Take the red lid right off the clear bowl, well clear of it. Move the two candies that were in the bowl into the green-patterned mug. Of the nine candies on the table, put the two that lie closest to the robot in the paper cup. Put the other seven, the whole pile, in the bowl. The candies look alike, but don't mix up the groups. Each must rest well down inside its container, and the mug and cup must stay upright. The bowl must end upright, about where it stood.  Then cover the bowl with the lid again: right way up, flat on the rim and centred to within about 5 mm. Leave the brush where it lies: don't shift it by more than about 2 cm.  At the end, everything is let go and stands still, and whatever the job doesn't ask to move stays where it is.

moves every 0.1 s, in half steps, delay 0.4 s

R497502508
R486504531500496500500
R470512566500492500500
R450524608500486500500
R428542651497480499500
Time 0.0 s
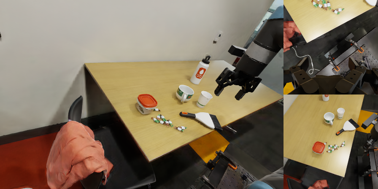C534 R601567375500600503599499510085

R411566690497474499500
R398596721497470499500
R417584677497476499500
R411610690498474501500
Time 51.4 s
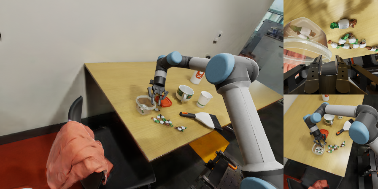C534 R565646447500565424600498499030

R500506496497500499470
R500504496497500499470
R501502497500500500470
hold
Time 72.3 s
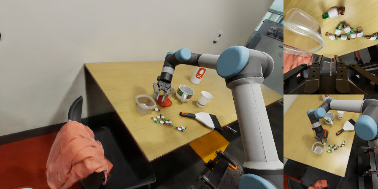C534 R569637447490567426599496484025

R535516508504518499500
R561524513507530495500
R585530514510542494500
R608536513514552492500
R627540506516562492500
R640542496518570491500
R650542482517578489500
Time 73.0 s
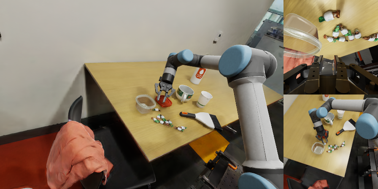C534 R572639448487568428597496478025

R652540466517582489500
R650536450516584492500
R642532435514584492500
R630526425513580495500
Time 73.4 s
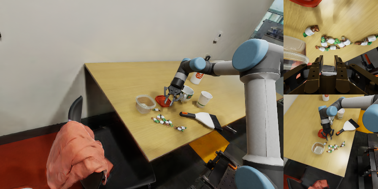C534 R587643450473573437589494455025

R614520418513576495500
R596514417511570496500
R577510422509560496500
R559506432506550498500
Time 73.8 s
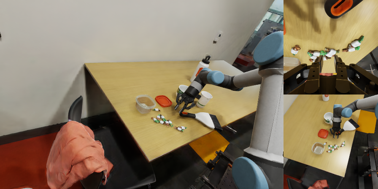C534 R605648445458579455569495427025

R541504447504536499500
R525502464503524501500
R515502477503514501500
R507502486501508502500
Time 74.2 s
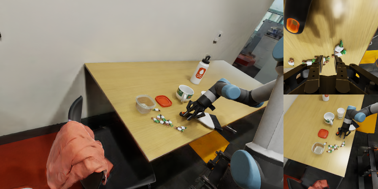C534 R617650436449581473544498410025

R503502490
R500500494
R500500496
hold
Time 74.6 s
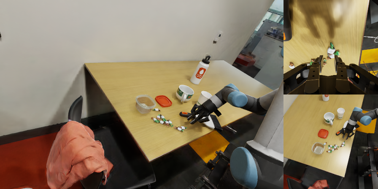C534 R621650431446582480534499406025

hold
hold
hold
hold
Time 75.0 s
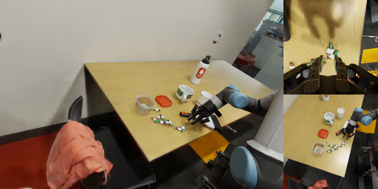C534 R621650430446582481532499405025

hold
R496510495499512498500
R492520490499524498500
R489524489500530500500
R488532485500538500500
R485536484500544500500
R487534484500542500500
R490536487500532500500
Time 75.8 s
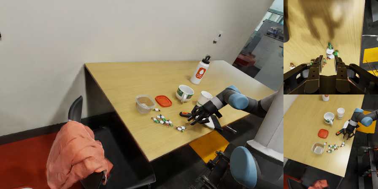C534 R621651430445582483528499404025

R494534490500520500500
R495534493498512501500
R498532494
R499528496
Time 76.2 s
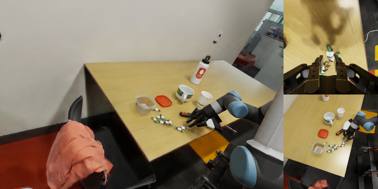C534 R619655428443582493512500401025

R499526496
R499520498
R499514498
R499510498
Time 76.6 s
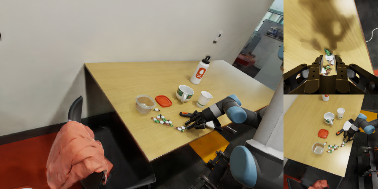C534 R618658427443582497506500400025

R499506498
R499504498500500500475
R499504498500500500475
R499504498500500500475
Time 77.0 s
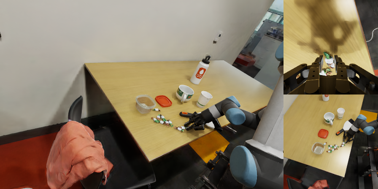C534 R618660427443582497505499400025

hold
R499502498500500500488
hold
hold
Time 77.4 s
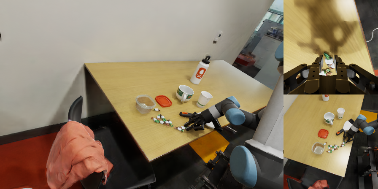C534 R618661427443582497505499400019

hold
hold
hold
hold
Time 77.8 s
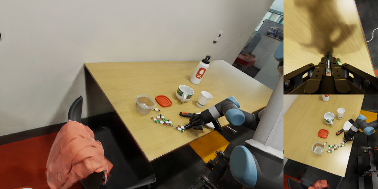C534 R618661427443582497505500400004

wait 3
R500488500
R500476500
R502434499505486491496
R502394499513472484496
R504360505519460477496
R507338508524450473496
R521336531527446470496
R533340551529444469496
R530378548523456476496
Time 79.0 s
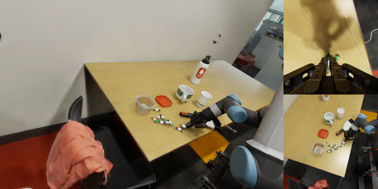C534 R618657427444583496507500400004

R524416538517470483496
R514448525511482489496
R508470514507490495496
R504482509503494497496
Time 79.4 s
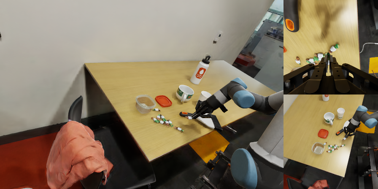C534 R620637430456589494530508405004

R500488506
R500490504
R499494503
hold
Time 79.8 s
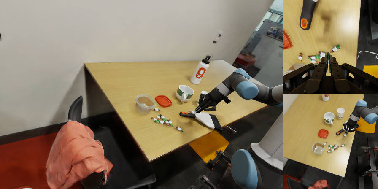C534 R623630433461592494540511409004

hold
hold
hold
hold
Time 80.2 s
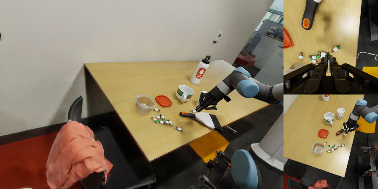C534 R623629434462592494541511410004

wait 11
R506500509502498499496
R516498530507490497496
R534496564516480492496
R557492607526466485496
R579488647534452478496
R602484681540440471496
R619482709544430465496
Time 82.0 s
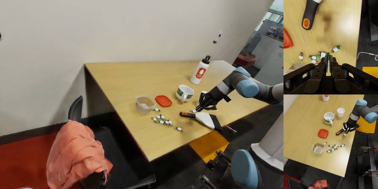C534 R623629434462592494542512410004

R634480725546424458496
R606482677536440466496
R612480681535438463496
R614478681532438462496
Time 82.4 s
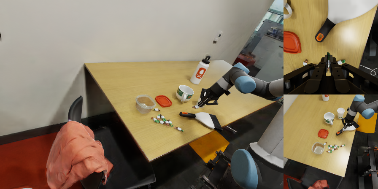C534 R630629447469595499555517418004

R623478686531434458496
R625476685527436455496
R616476669524440456496
R601478641520450462496
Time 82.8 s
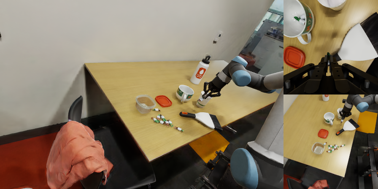C534 R646627473483598510580519443004

R576482605514462471496
R549486569510476481496
R529490542506486489496
R516494524504492494496
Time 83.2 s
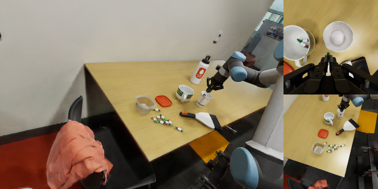C534 R660624494497598518594509468004

R508494514
R506494509
R503494507
R502496506
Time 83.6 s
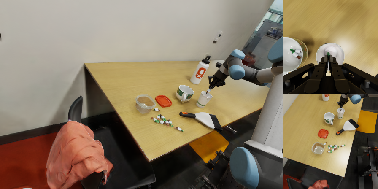C534 R667623504503597523598501480004

R501496504
hold
hold
hold
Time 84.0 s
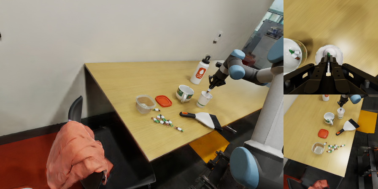C534 R668623505504597523598500482004

hold
R499514498
R499526498
R499536498
R499546498
R499552496
R499554496
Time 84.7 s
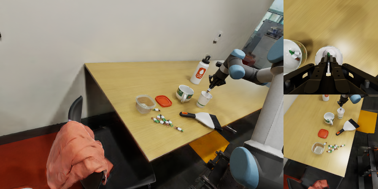C534 R668623506504597524598500482004

R499550496
R499550496
R499552496
R498554494
